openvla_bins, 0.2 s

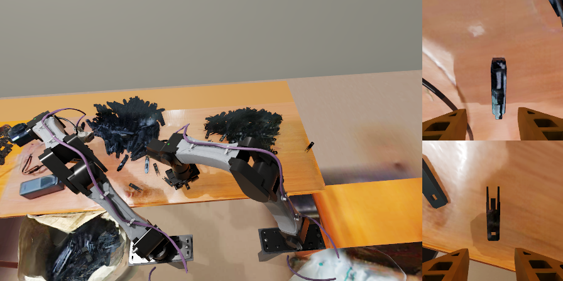R -93 154 829, 3 55 84, 88 -41 23, 33. L -499 82 884, 3 55 84, 99 8 -9, 37. Camera 826, -2 -54 -84

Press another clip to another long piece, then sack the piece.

128 128 128 128 128 128 92 128 128 128 128 127 128 103
